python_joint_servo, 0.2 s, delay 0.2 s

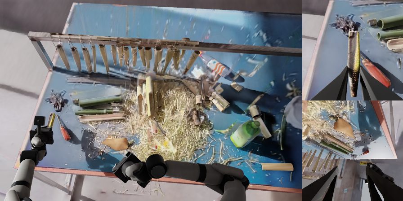R joints -41 23 -63 -134 -89 -57 -72, 325 143 206, 54 40 -74, -73 65 -19, 50. L joints -31 70 -43 -71 68 5 -13, 514 528 97, 78 2 -62, -4 -100 -8, 21. Camera 42 20 1220, 49 0 -87, 1 -100 0
right.servo_j([-0.720, 0.402, -1.103, -2.333, -1.561, -0.992, -1.260])
right.gripper.move(0.050)
left.servo_j([-0.538, 1.225, -0.746, -1.245, 1.186, 0.092, -0.221])
left.gripper.move(0.021)

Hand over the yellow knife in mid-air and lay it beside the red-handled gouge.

right.servo_j([-0.749, 0.410, -1.126, -2.322, -1.550, -0.965, -1.258])
left.servo_j([-0.538, 1.024, -0.608, -1.012, 1.227, 0.183, -0.119])
left.gripper.move(0.000)
